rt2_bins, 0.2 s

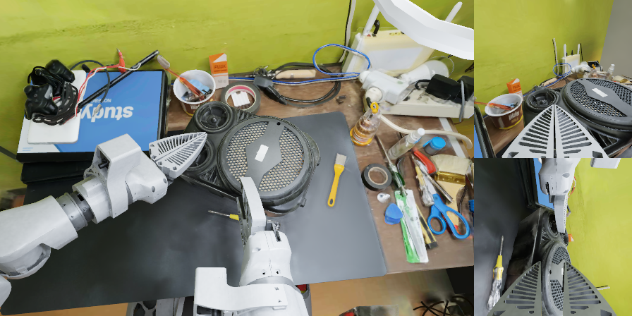R 529 -82 144, 89 19 -42, 45 -12 89, 39. L 644 9 129, 68 -64 -36, -68 -73 0, 0. Camera 363 -97 652, 42 6 -91, 4 -100 -4

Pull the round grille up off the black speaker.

0 129 128 130 128 128 128 171 128 128 128 128 128 128 255
